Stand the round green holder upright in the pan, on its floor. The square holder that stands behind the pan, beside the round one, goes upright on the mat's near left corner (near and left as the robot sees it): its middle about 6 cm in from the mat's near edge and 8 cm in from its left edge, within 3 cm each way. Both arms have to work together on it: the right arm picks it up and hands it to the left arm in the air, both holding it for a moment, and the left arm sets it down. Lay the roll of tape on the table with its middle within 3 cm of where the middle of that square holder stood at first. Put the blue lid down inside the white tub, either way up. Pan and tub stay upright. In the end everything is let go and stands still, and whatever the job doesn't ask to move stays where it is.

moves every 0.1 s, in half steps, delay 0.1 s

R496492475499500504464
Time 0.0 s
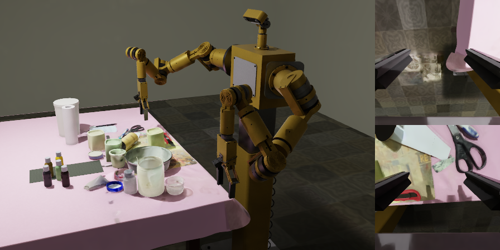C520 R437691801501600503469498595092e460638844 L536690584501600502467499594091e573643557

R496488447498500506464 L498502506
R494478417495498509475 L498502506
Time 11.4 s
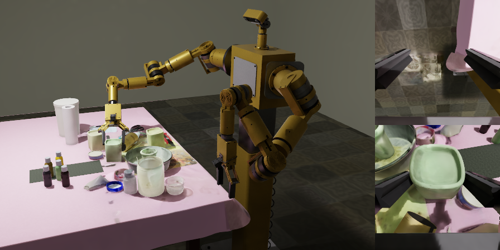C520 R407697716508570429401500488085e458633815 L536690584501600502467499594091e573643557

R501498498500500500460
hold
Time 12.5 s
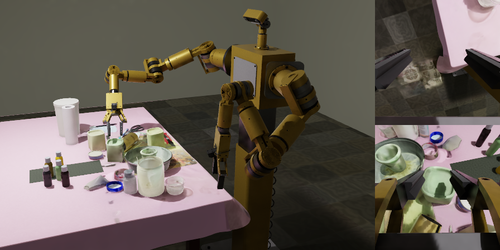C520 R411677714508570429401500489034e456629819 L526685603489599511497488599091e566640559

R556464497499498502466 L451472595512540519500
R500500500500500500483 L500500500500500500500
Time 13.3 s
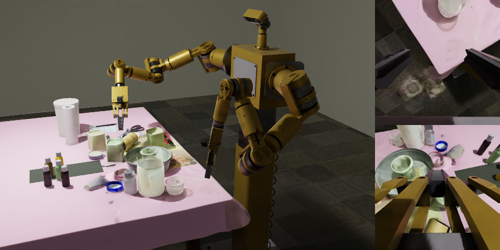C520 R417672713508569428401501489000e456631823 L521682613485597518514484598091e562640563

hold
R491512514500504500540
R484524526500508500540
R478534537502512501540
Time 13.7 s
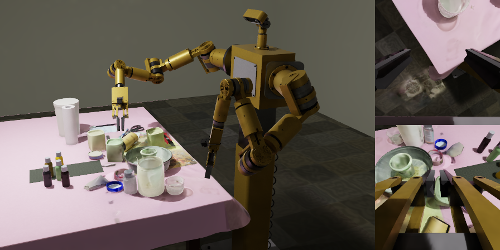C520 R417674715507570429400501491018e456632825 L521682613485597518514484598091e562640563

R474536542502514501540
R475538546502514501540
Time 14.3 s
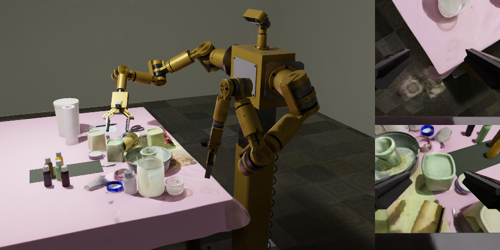C520 R409684726497571429400500504089e459638836 L521682613485597518514484598091e562640563

R498504506
hold
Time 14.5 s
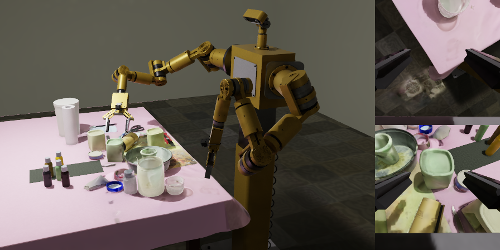C520 R409685727496571429400499505089e460639837 L521682613485597518514484598091e562640563

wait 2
R499516485500496500500
R499532468501492498500
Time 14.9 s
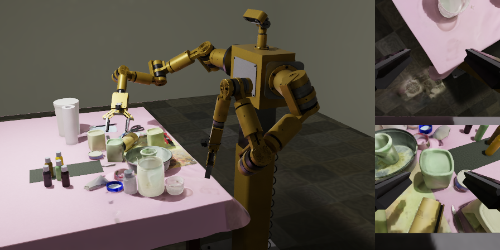C520 R409686727496571429400499504089e460639836 L521682613485597518514484598091e562640563

R503530461499494497500
R505526462
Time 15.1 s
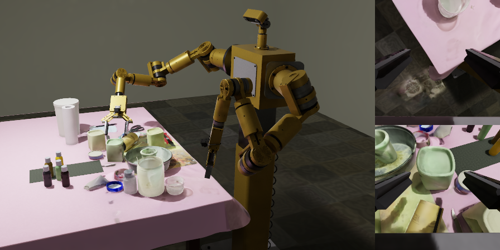C520 R408690723499570429400500502089e460639832 L521682613485597518514484598091e562640563

R503522474
R503518480
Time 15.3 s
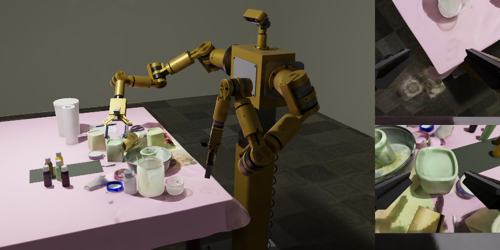C520 R408692720499570429400500501089e460640829 L521682613485597518514484598091e562640563

R502516482
R502516482
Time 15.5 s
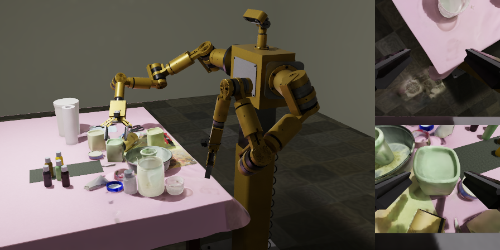C520 R408694719499570429400500502089e460641828 L521682613485597518514484598091e562640563

R502514484
R504514484
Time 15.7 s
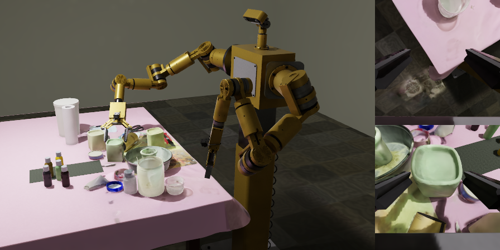C520 R408695717499570429400500502089e460641826 L521682613485597518514484598091e562640563

R502508490500498500460
R501502496500498500460
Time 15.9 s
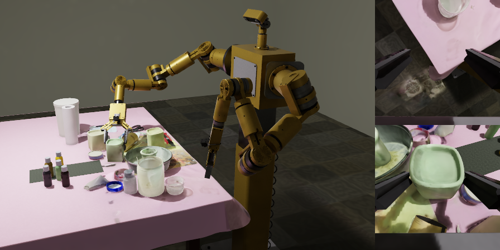C520 R408697716499570429400500501085e461641825 L521682613485597518514484598091e562640563

R501500498500500500460
R501500498500500500460
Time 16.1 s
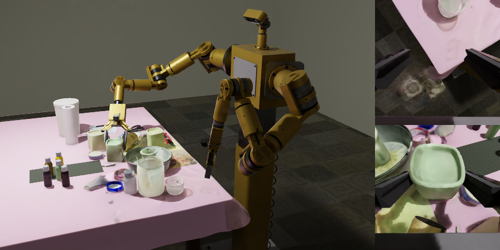C520 R408697716499570429400500501085e461641824 L521682613485597518514484598091e562640563

R500502500500500500460
hold
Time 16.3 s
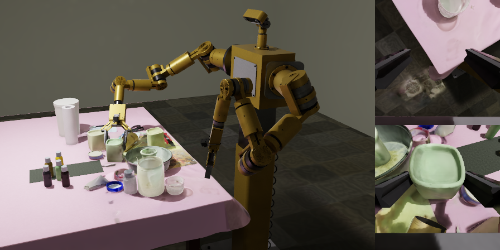C520 R408697715499570429400500501085e460641824 L521682613485597518514484598091e562640563

R502474501
R503446499
R505422498
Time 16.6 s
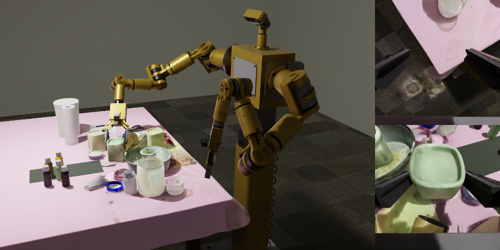C520 R410695716500571430400501501085e460640825 L521682613485597518514484598091e562640563

R512406496
R514422497 L489494524502512505500e498494499
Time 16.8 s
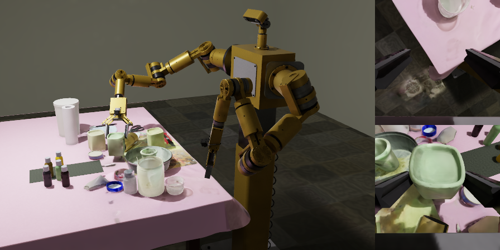C520 R412684715501571430400501501085e458637825 L521682613485597518514484598091e562640563

R514442497 L477488547507522511500e489496507
R534450495 L463480567510532514500
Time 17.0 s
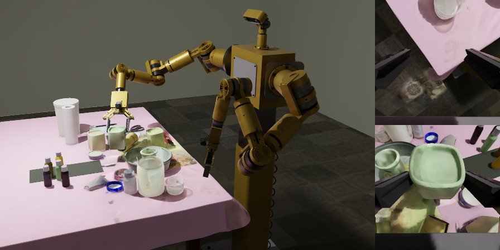C520 R413679715500571430400501501085e457635826 L519681617483596520520483596091e561640563

R551448493 L453476589511542517500
R574460490 L448474596513544517500
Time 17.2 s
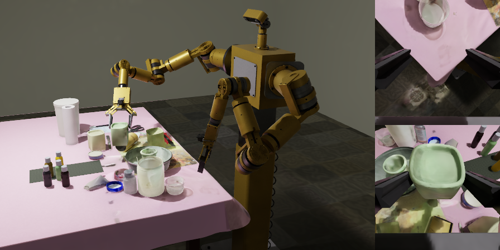C520 R419672714500571430400501501085e457634828 L514678627481594529539481590091e558640567

R589472490 L450472597513544517500
R593488489 L452472598513542517500
